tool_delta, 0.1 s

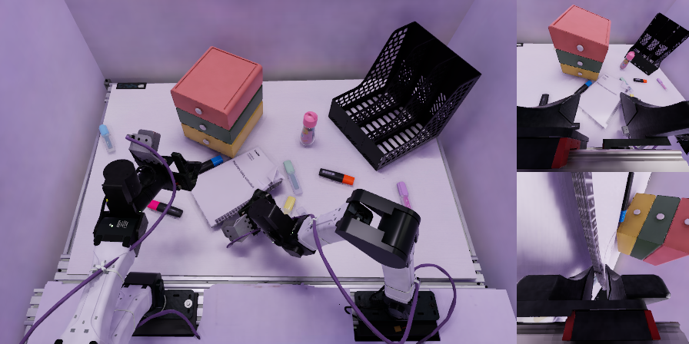R -16 931 463, -49 51 71, -30 -86 41, 21. L -191 735 462, 42 19 89, 89 -28 -36, 82. Camera 972, -1 86 50, 100 1 0

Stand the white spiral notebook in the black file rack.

R492492485503496502479 L500500500
